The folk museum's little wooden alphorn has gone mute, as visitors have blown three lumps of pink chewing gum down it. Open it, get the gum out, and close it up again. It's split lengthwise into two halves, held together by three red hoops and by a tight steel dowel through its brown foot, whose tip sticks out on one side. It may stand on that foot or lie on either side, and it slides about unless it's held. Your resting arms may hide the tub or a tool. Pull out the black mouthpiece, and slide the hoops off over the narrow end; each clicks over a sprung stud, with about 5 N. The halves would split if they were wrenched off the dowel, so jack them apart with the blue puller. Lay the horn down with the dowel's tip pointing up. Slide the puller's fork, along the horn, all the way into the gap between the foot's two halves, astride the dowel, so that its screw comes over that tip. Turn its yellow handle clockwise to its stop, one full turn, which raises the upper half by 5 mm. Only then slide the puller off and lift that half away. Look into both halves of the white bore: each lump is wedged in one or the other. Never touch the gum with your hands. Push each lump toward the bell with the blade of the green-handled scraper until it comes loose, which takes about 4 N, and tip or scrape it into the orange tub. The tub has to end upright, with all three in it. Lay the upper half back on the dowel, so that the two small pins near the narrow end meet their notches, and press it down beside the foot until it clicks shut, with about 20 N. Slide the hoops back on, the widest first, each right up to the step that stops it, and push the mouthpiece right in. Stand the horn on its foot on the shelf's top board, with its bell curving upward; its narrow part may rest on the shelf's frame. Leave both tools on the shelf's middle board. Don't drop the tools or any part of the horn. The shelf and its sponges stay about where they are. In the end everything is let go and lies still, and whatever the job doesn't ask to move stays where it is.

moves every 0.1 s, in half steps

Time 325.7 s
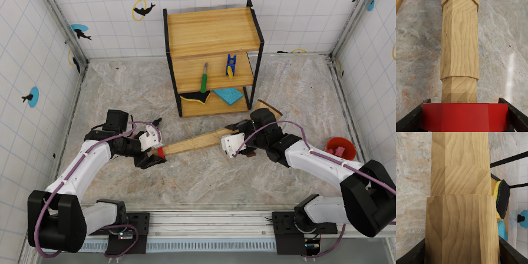C560 R519707364437561548483429568054 L466707346569570516526497403061

L537504524503490518500
L543502529502490523500
L548496536503490524500
L559488542505492522500
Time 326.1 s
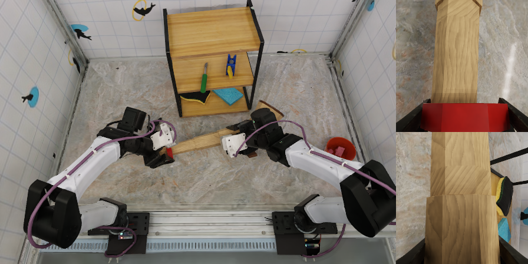C560 R521708364439563548482430570054 L472710347558580515529497404061

R493494502 L571478537508500515500
R487488500505496507490 L578470532508504507500
R490488502505498507490 L549478529509498505500
R496492505 L532484530509494505500
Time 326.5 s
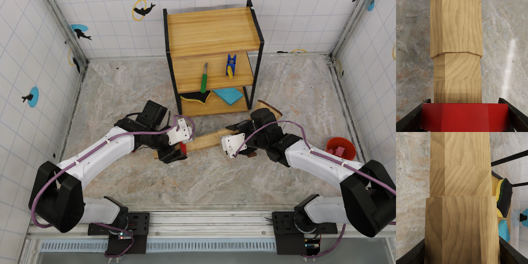C560 R520707364438562548482430569054 L482707348555582512525497403061

R499496504 L528488526509496505500
L523490525510498503500
L523490525510498503500
L522492524510496503500
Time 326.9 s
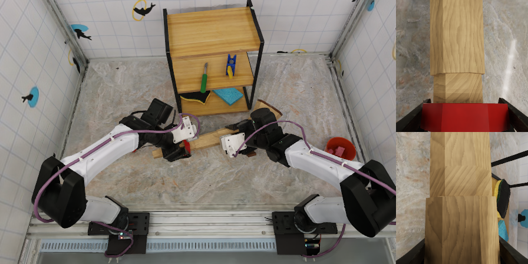C560 R519707364437561548483429568054 L486707350555583512526497403061

L520492523510498503500
L519494521511498502500
L520492520510498501500
L518492518510500501500
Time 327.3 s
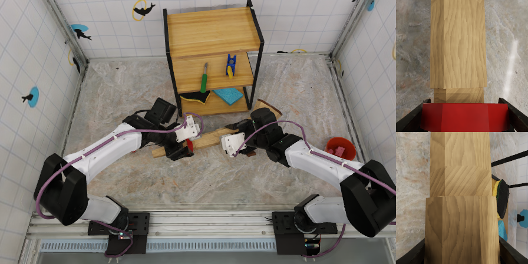C560 R519706364437561548483429568054 L488707351554583513526498404061

R500504497 L521494518509500502500
R500504497 L520494517509500502500
R501504498 L517494514509500502500
R503504500 L512494513509500502500
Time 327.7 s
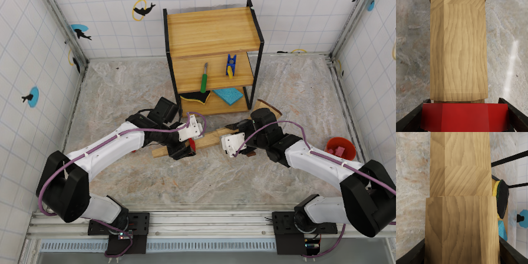C560 R519706364437561548483429568054 L489707351554583513526498404061

L510492513510500501500
L510492513510500501500
L510492513508500499500
L510492513508500499500
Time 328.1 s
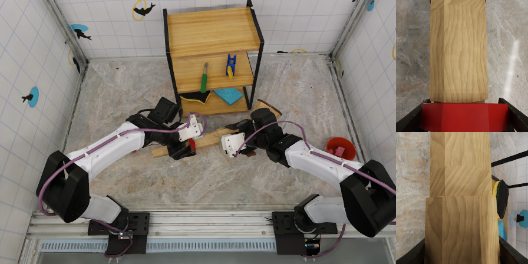C560 R519706364437560548484428568054 L489707351553584513526498404061

L510492513508500499500
L510492513508502499500
L508492512507502498500
L508492509505502497500
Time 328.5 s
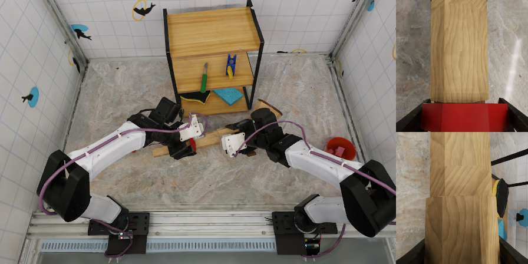C560 R519706364437560549484428568054 L490707352552584514527500404061

R498502496 L506492508505502497500
R498502496 L506492508
R500502497 L506492505
R500502497 L506494505
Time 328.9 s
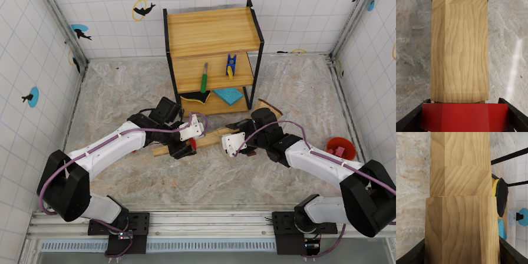C560 R519706365437560549484428568054 L490707352552584515527500404061

R500502497 L506494505
R498502496 L505494504
R498504496 L505494504
R500504494 L505494504
R498502496 L505494504
R500504494 L504496501
R500504494 L504496501
R498502496 L504496501
R498504496 L504496501
R498504496 L504496501
R498504496 L504496501
R498504496 L503496500
R498502496 L502496501
R498502496 L502496501
R498502496 L503496500
R500502497 L503496503
R500502497 L503496505
R498502496 L505494507
R500502497 L505494510
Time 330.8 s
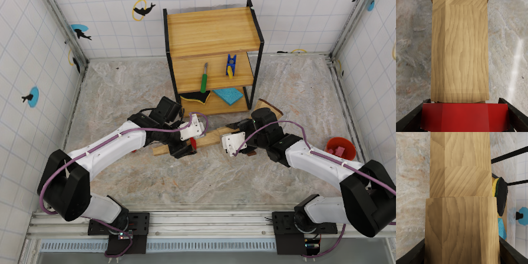C560 R520706365438560550485428568054 L490707353552584515526501403061

R498502496 L508496509
R498502496 L509496508
R497502495 L508500507498500499500
R495502493 L508504507
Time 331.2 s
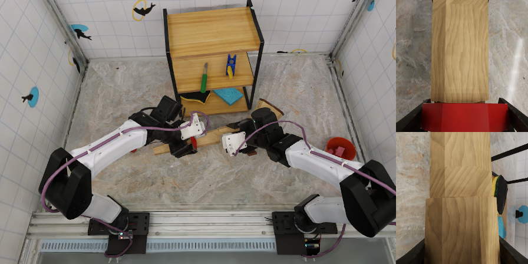C560 R520706365439561551485428568054 L490707354552584515526501403061

R495502493 L509508505497500500500
R494500492 L507512504496500502500
R492500491499494502490 L506514502
R489498491497494503490 L504514501
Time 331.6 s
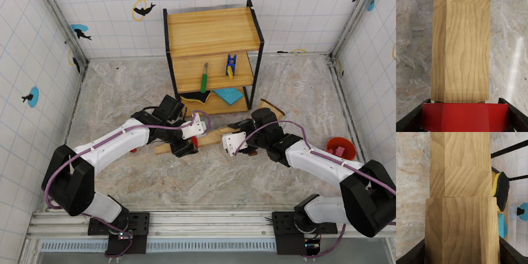C560 R521707366440562551485429568054 L491708354551585514526500403061

R489496491499492504490 L503512500
R487494491499492504490 L503510500
R488494492499492504490 L504510501
R488494492499492504490 L509510502497500500500
R488494492499492504490 L513508503
R488492492499492504490 L516506506497502500500
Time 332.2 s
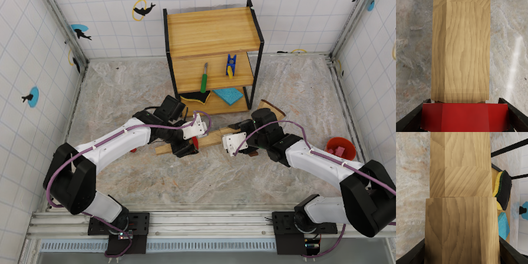C560 R522708365441563551485430569054 L491709354551585513525499403061

R485490493500492506490 L519504506
R481488492502490507490 L520502504
R478488492502490507490 L520500504500504497500
R477486490502488507490 L523498504
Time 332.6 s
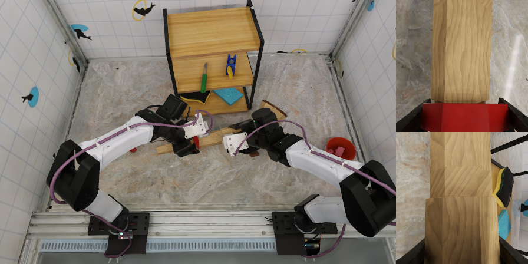C560 R523709366443564551485430570054 L492710355549586511525499403061

R477484490503488508490 L521496503
R474484491502488510490 L520496501
R474484491502488510490 L520494501
R474482491502488510490 L520494501
R474482491502488510490 L520494501
R474482491502486510490 L520494501502502494500
R474482491502486510490 L520494501
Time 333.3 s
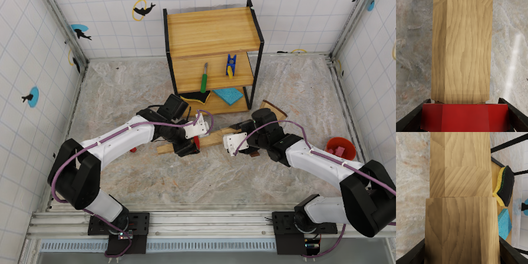C560 R523709366443564551485430570054 L492710355549586511525499403061

R474482491502488510490 L520494501502502494500
R474482491502486510490 L520492501502502494500
R474482491502486510490 L520492501501502493500
R474482491502488510490 L520492501501502493500
R474482491502486510490 L520492501501502493500
R474482491502488510490 L520492501501502493500
R474482491502488510490 L516492500501502493500
R474482491502486510490 L511490499501500493500
R474482491502486510490 L503488497504498493500
R474482491502488510490 L497486495504498493500
R474482491502486510490 L491484492504496493500
R474482491502486510490 L484484491505494491500
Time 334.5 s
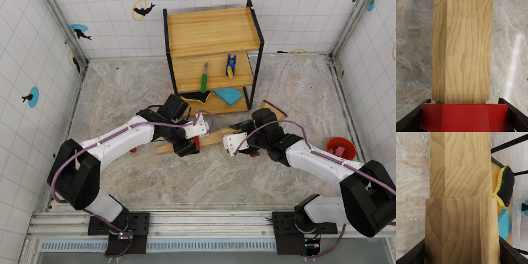C560 R522709365442564550484430570054 L493709355550586512524500403061

R474482491502488510490 L484486491505494491500
R486488498503494505490 L472496487500492497500
L461508490499490502500
R506504502 L457512489498488506500
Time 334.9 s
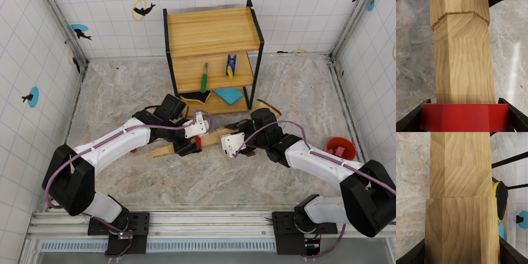C560 R518706364436560548484428568054 L494706354556582513522501402061

R509504502 L452514488498488506500
R509506505500504494490 L448514490498486509500
R510506506500504494490 L450516491498486509500
R513506506500506494490 L453518494497486510500
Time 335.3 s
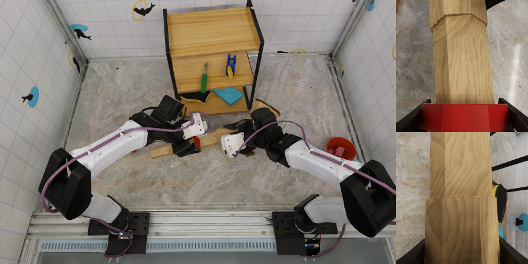C560 R518705364434559547484428568054 L494705353557581515522502403061

R513510506500506494490 L454522492494486510500
R515510505500506494490 L454524492494486510500
R515510505500506494490 L454522492494486510500
R513510503500506494490 L454522492494486510500
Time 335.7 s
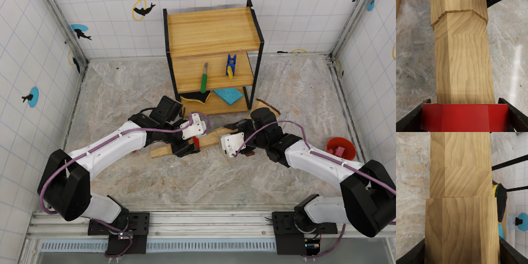C560 R518705364435559547484428567054 L493705353557580516523502403061

R510510503500504494490 L460520492494488510500
R509508502 L470518492494490510500
R507506501 L478518495494494510500
R503504500 L484516494494494510500
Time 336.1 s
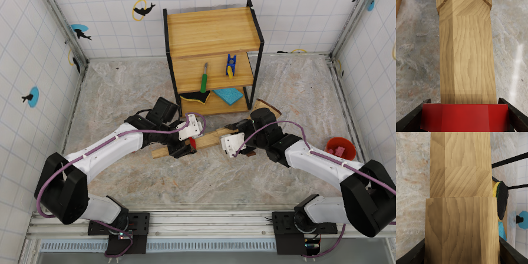C560 R519706364436561548483428568054 L490706353556581517526502403061

L485514495495496509500
L490510497495496506500
L495506496
L498504499
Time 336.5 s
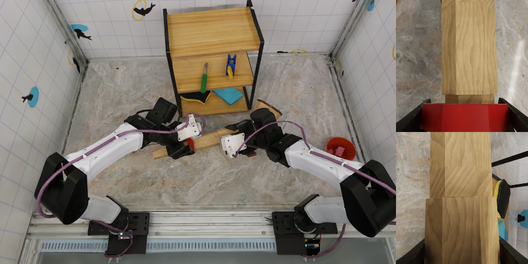C560 R519707364437562548482429568054 L488707353553583516528501404061

hold
R499496502
R499496502
R497496500
R497496500
R497496500 L503502497
R497496500 L504502498500502500500
R497498500 L505500497
R497498500 L508500497
L511500496500504500500
L514500496
L514500499
L517500502500506500500
L518498500500506500500
R499496502 L520498501500506500500
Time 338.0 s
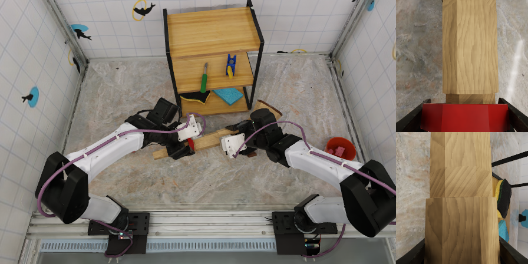C560 R519707364438562548482429568054 L488707352552584516528500404061

R497494503 L519496503501506498500
R496494502 L519494503501506498500
R496494502 L519494503501506498500
R496494502 L519494503501506498500
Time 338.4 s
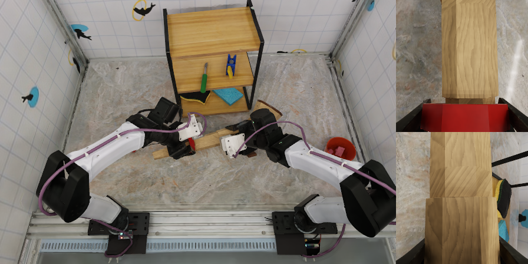C560 R519707364438562548482429568054 L489707353552584515527500404061

R497494503 L514496502
R497496503 L508496499
R499496502 L506498500
R497496500 L504498498
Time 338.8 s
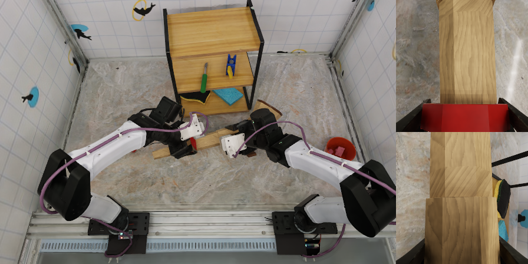C560 R519707364437561548482429568054 L490707353552584515527501404061

R497496500
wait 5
L501502498
L501504498
L501508498497500500500
L500512497
L501514496496500502500
L500518494
L500520494495500503500
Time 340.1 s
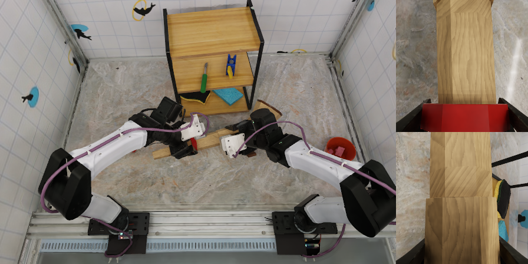C560 R519707364437561548482429568054 L491707353553584514526501403061

L497520495495500503500
L495520493495500503500
R499496502 L494518495495500503500
R497496503 L497516495495500503500
R497496503 L500516497495500503500
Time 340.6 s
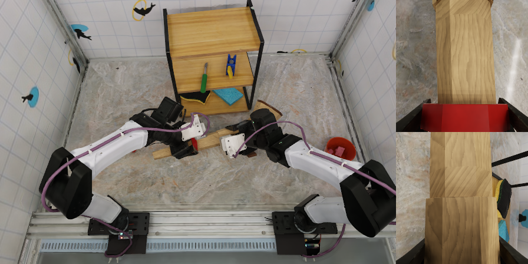C560 R519707364438562548482429568054 L491708353553584514525500403061

R496496502 L504516498495500503500
R496496502 L508516499496502505500
R496494502 L510514501496502505500
R496494502 L509514502496502505500
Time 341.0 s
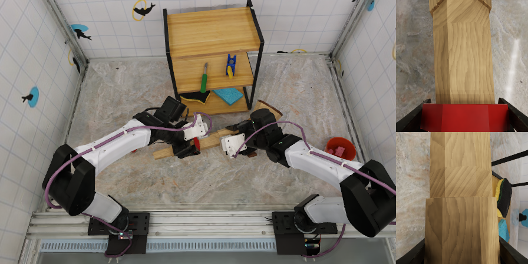C560 R520708364438562548482429568054 L493708353553584512523499403061

R496494502 L506514500
R496494502 L504514498
R496494502 L500514497
R496494502 L497514497496500505500
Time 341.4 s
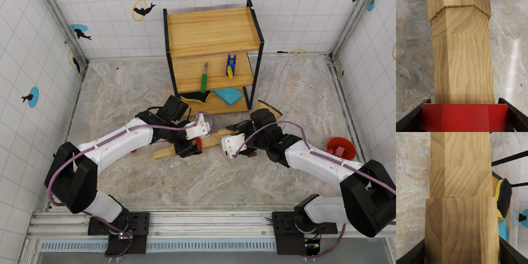C560 R520707364438562548482429568054 L495708353553584512522499403061

R496494502 L495514496496498505500
R496494502 L495514496496498505500
R496494502 L494514498496498505500
R496496502 L494514498496498505500
R496496502 L494514498496498505500
R496494502 L494512498
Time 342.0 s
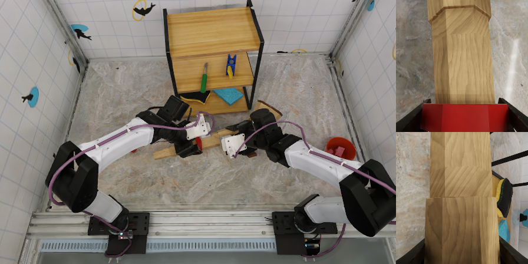C560 R520708364438563548482430569054 L495709353553584511522499403061

R497492503 L495510496
R497492503 L494510498
R496492502 L494508498
R496492502 L494508498
R496492502 L495508496
R497492503 L495508496
R496492502 L495508496
R496492502 L495506496
R496492502 L495506496
R497492503 L495506496
R497492503 L495506496
R497492503 L495506496
R496492502 L495506496
R496492502 L495506496
R496492502 L497506497
R497492503 L497504497
R499492502 L497504497
R499492502 L497504497
R497492500 L498504499
R497492500 L498504499
R497492500 L498504499
R499494502
R499492502
R499494502
R497494500
R497494500
R497494500
R499494502 L510498503502498494500
R499494502 L522494508505496488500
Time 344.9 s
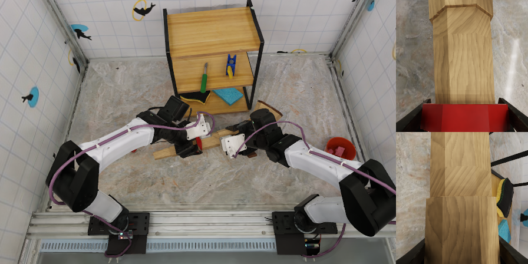C560 R520708364438563547482430569054 L495709354553584512524499403061

R499494502 L535490514506496481500
R497492503 L547486516507494477500
R496492502 L552484516508496475500
R494492500 L556484514509498474500
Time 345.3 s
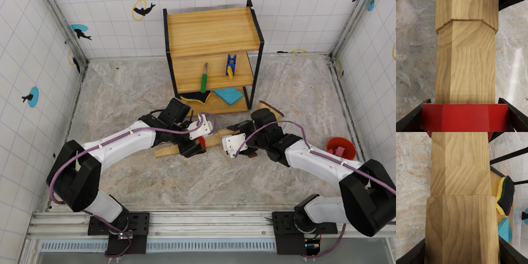C560 R521708364439563547482431570054 L499710355557580516528499404061

R493492502 L549486510507500477500
R493490502 L542488507505500478500
R493490502 L531488503503502484500
R493492502 L526488501503502487500
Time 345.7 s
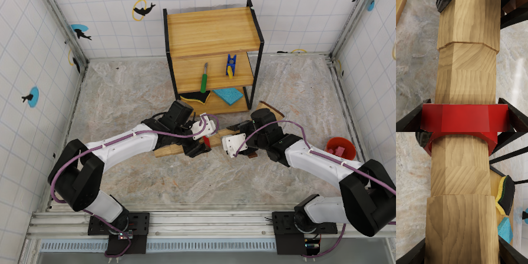C560 R521708364439563548483431570054 L502710357562576519530500405061

R495492503 L520488498501504490522
R495492503 L517490499501504490522
L516484500502504491514
R505500507 L516482500502504491500
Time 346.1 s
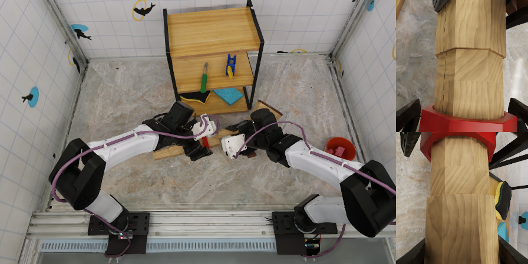C560 R519707363437562547481429568054 L502711356562577519530499405081

R505500507 L516482500502506491500
R505500507 L516482500502504491500
R505500507 L516482500502504491500
R505500507 L516482500502504491500
R505500507 L501482496501506493500
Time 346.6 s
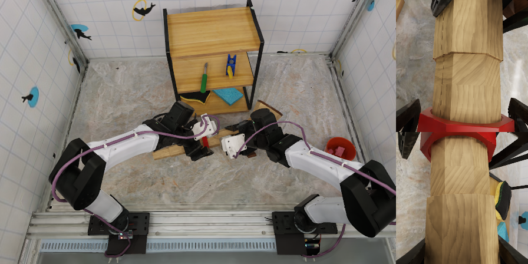C560 R519707363437562547481429568054 L503711356563575518529499404082

R505502507 L487484491501506496500
R505502507 L474486488500506497500
R503502505 L464486487
R503502505 L458486485
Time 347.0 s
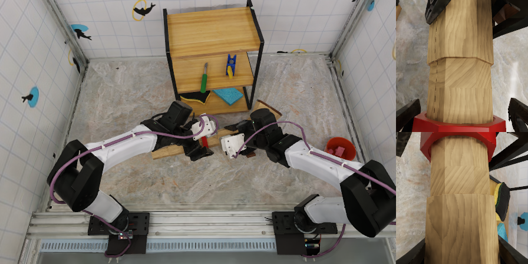C560 R518706363436560547482428568054 L503709355566573516526498404082

R505506504 L455492485
R509508502498504496490 L458500488499502507500
R510512501497504495490 L457502489498500509500
R510512501497502495490 L455502491499498510500
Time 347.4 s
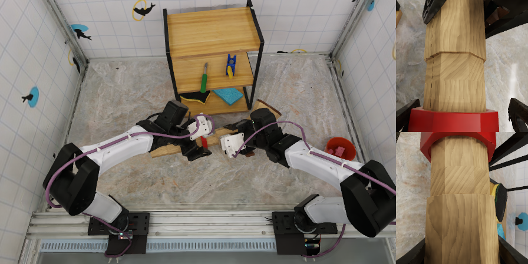C560 R518706364435559548484428567054 L502707354568571516525498403082

R510512501497502495490 L451500492501496508500
R508512499498502493490 L451500492501496508500
R510514498498502493490 L456500493501498508500
R508514497497500495490 L463500494499498510500
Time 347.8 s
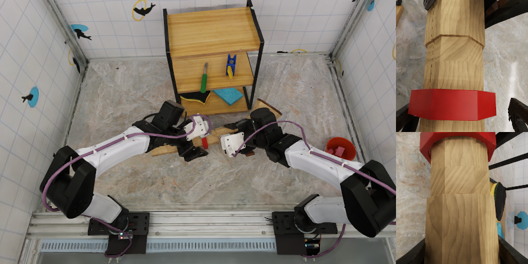C560 R518705364436559548484428567054 L499707354567572516525498403082

R508514497497500495490 L468500494501498508468
R507514495497500495490 L470498495501498508468
R507512498 L475496492500500506483
R507512498 L479494490502502504491
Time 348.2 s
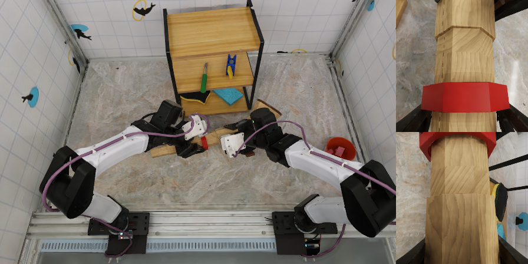C560 R518706364435560547483428568054 L497708355566573517527498404060

R507510498 L482494490502502504491
R507510501 L487494491500502503491
R507510501 L494496495
R507512501 L497498497
